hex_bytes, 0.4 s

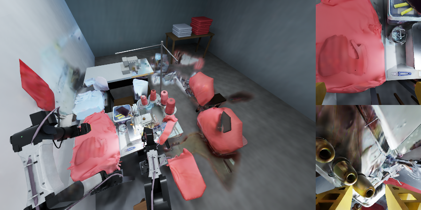R -118 792 314, -39 55 73, -29 68 -67, 35. L -475 545 216, -11 89 44, 95 -3 31, 94. Camera 976, 0 80 60, 100 0 0

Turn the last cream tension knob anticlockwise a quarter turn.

7FE7FE8018087FA7F9BC5800800800800800800000
